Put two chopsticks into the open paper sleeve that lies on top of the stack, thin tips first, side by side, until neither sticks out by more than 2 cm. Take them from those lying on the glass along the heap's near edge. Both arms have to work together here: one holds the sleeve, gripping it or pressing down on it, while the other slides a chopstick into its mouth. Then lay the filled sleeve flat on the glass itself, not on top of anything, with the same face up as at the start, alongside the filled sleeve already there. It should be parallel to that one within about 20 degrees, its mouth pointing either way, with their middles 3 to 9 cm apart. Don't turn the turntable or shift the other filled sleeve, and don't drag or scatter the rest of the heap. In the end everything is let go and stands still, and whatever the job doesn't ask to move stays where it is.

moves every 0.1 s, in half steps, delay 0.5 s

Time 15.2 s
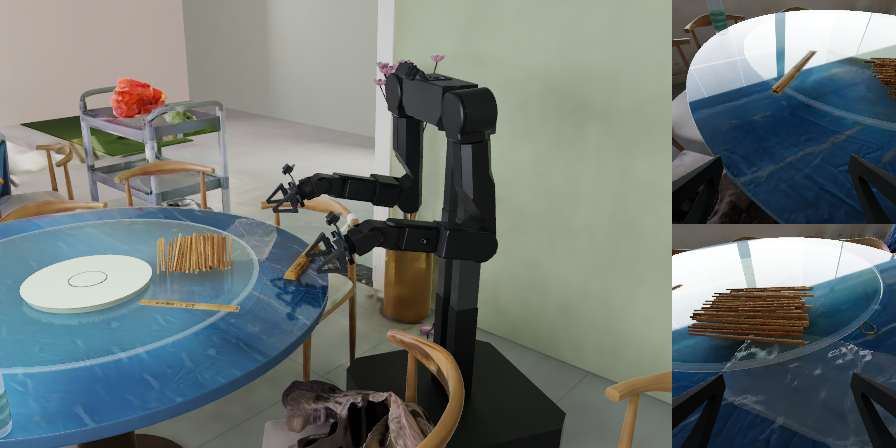C520 R439671748410534474473502596099e552672791 L474674638411537473471499596099e592672663

B521499500
B521498500
B521498500
B521498500
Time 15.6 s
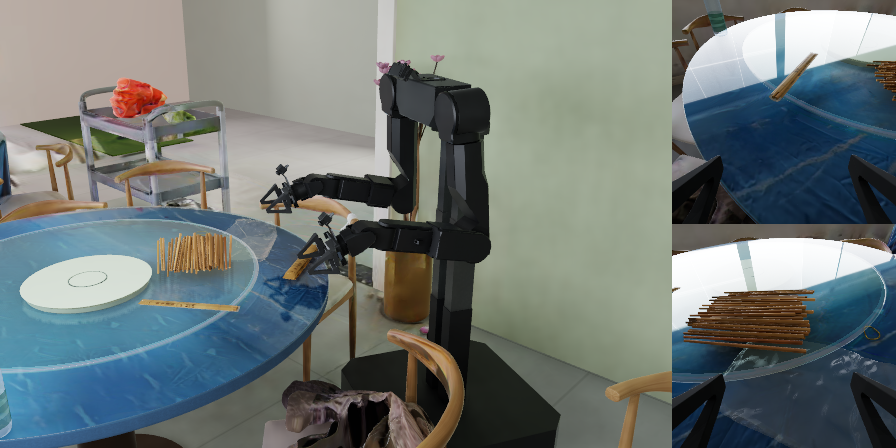C520 R434671746410534474473502596099e547672790 L469674637411537473471499596099e587672661

B520498500
B520498500
B520499500
B520499500
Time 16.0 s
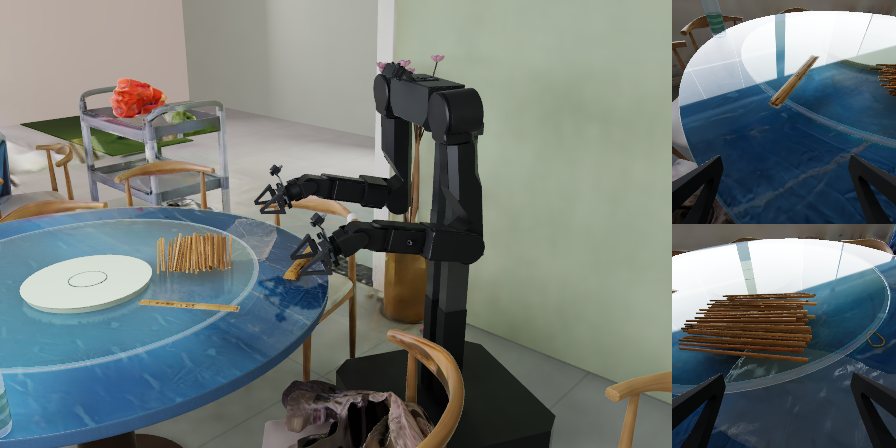C520 R429671745410534474473502596099e542672788 L464674635411537473471499596099e583672660

B521499500
B521498500
B521498500
B521498500
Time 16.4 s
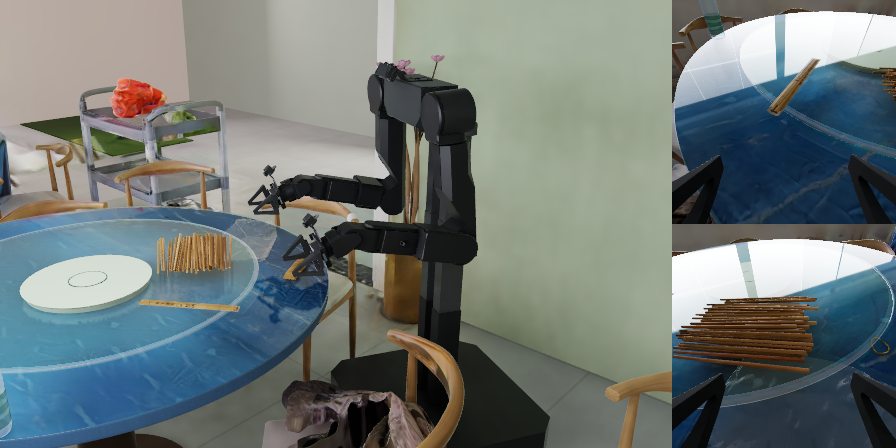C520 R425671743410534474473502596099e537672787 L460674634411537473471499596099e578672658

B520498500
B520498500
B520499500
B520499500
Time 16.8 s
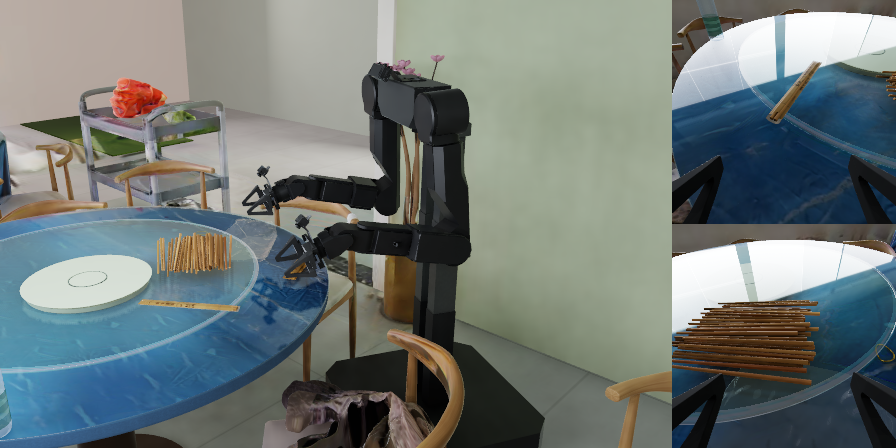C520 R420671742410534474473502596099e532672786 L455674632411537473471499596099e573672657

B521499500
B521499500
B516499500
B511499500
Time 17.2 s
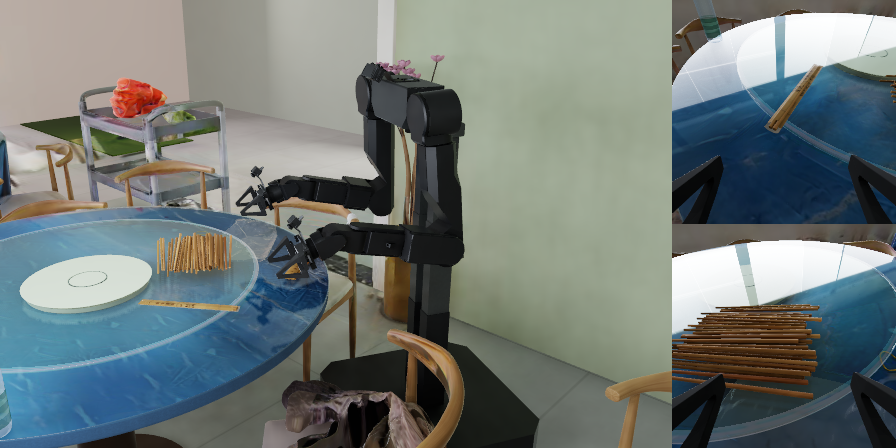C520 R415671741410534474473502596099e527672784 L450674631411537473471499596099e568672656

B506499500
hold
hold
hold
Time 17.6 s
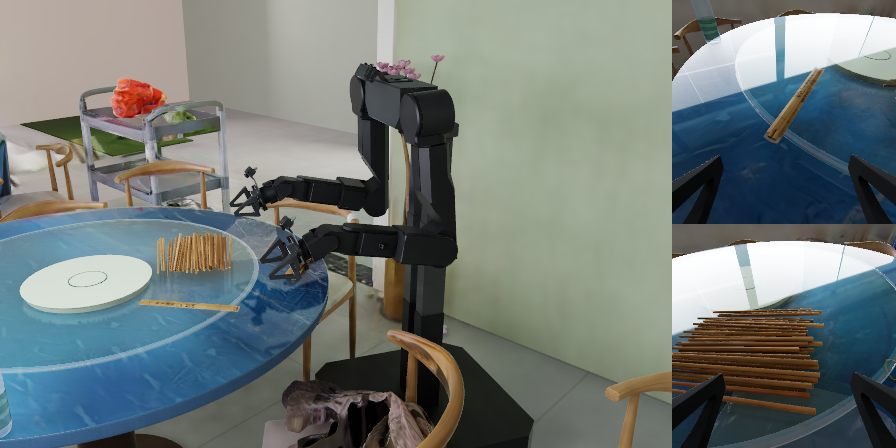C520 R410671739410534474473502596099e523672783 L445674629411537473471499596099e564672654

hold
R501500503503488499496 L507502525497514497500
R501504504505478497500 L512504550494530494500
R497504518507476498492 L520506558490536491493
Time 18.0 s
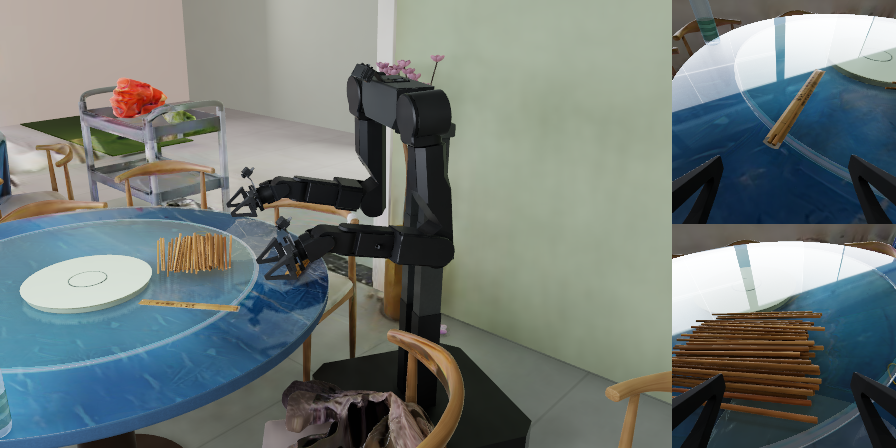C520 R409671739410534474473502596099e521672784 L444674629411537473471499596099e563672653

R495508517506476495494 L524502558490536493493
R496508513506476495491 L520496563491538495492
R495508515507476498494 L520496563491538495500
R493502515505476497492 L521498561492538493494
R490500514505476497495 L522498563492538493500
R488500513506476500492 L520498565489538495495
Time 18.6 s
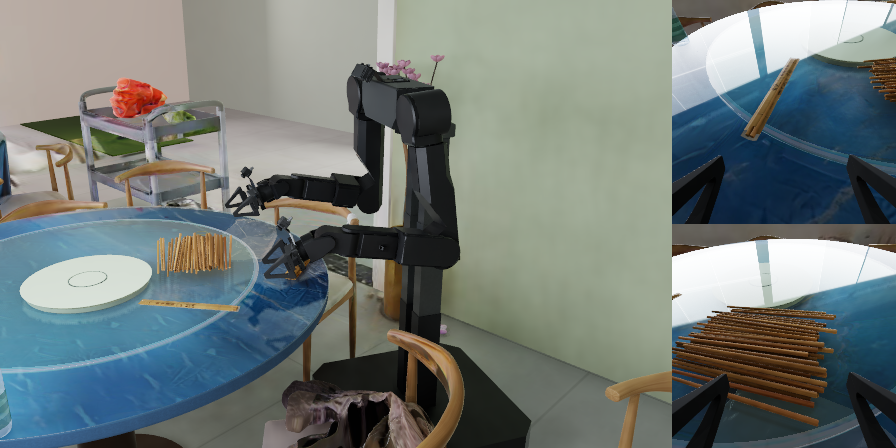C520 R410672738416536459456501590089e518669792 L445677639409541491492504600092e566670648

R490502512505474497495 L518496562491538495500
R495504511506474495492 L516494562491540495494
R493506508507474498494 L511488558489538496500
R494506505505474497491 L509488557490538497494
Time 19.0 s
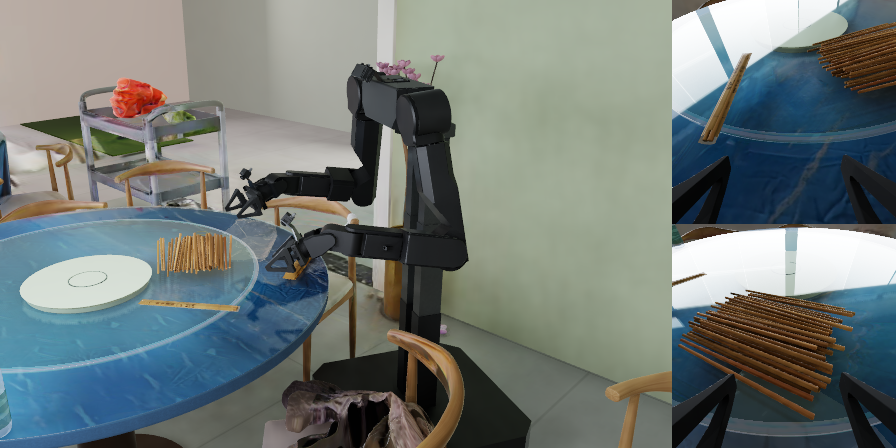C520 R410674740426540446440499580079e513664803 L449679651412546513519509598085e568668640

R494508505506474495495 L512490562492538498500
R494506506506474495492 L511496558491538495494
R493506508506474495495 L512498556491538495500
R495506509506474495491 L511502554489536495494
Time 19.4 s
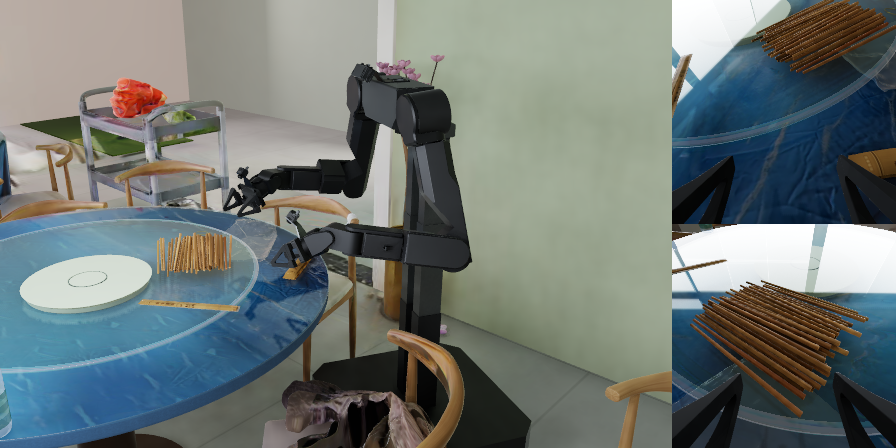C520 R409675742438543435426496568068e506659812 L453682664421553532544512589078e566665633

R495506509506474495494 L515508553490536493500
R495508509506476495492 L514506555492538493494
R493508508506476495495 L513508552492536491500
R494506506506474495492 L512508550490536493494
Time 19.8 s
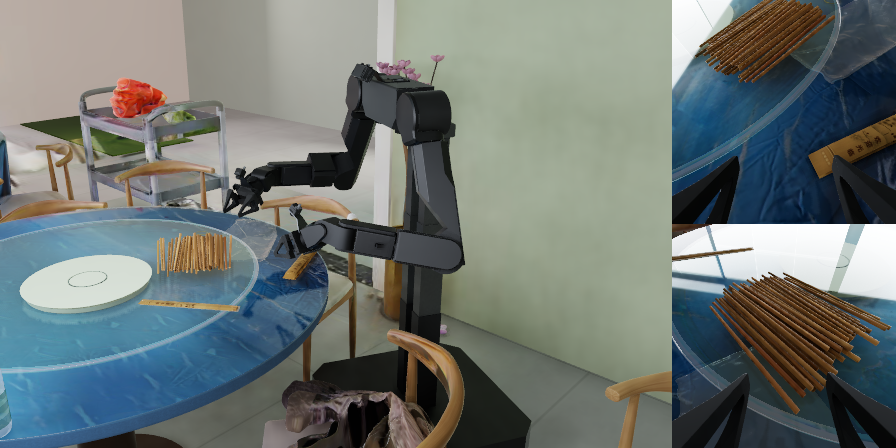C520 R410676743452547425415496552057e498652818 L456681677434556550567514573071e559664627

R491506508506476495495 L513508554490538493500
R491508510506476495492 L511506560492536493494
R495512511508476496494 L510504564494536494500
R493512510508476496491 L514506563494538492494
